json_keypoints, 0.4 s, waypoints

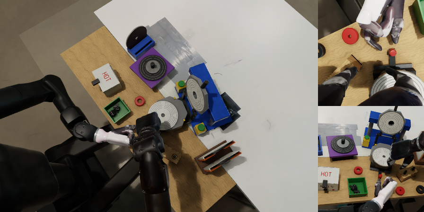R 415 -50 125, -13 -6 -99, 28 95 -9, 42, tips -19 78 183, -19 136 191, -27 87 128, -44 92 126, -64 97 121. L 399 -12 36, 95 16 -26, 17 -99 1, 29, tips -2 102 164, -4 155 169, 13 111 115, 30 104 112, 46 110 111. Camera 399 -187 917, 13 24 -96, 85 -52 -1
{"right": {"points": [430.5, -42.7, 244.0, 406.2, -79.5, 128.1, 423.9, -20.0, 122.3], "thumb": [-19.3, 77.8, 182.7], "index": [-19.3, 136.2, 191.2], "middle": [-26.8, 87.1, 128.0], "ring": [-44.3, 91.9, 125.6], "little": [-64.0, 97.2, 121.0]}, "left": {"points": [285.0, -31.6, 67.8, 403.4, -36.7, 36.6, 395.1, 12.0, 36.4], "thumb": [-2.3, 101.8, 163.6], "index": [-3.8, 154.8, 168.6], "middle": [12.6, 111.1, 114.9], "ring": [29.8, 104.4, 112.0], "little": [45.8, 109.9, 111.5]}}

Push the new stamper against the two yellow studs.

{"right": {"points": [420.9, -21.6, 231.1, 412.6, -72.3, 117.2, 430.5, -5.9, 107.5], "index": [-19.4, 135.9, 191.2]}, "left": {"points": [286.0, -29.6, 67.2, 404.7, -37.0, 35.8, 395.4, 16.9, 35.5]}}
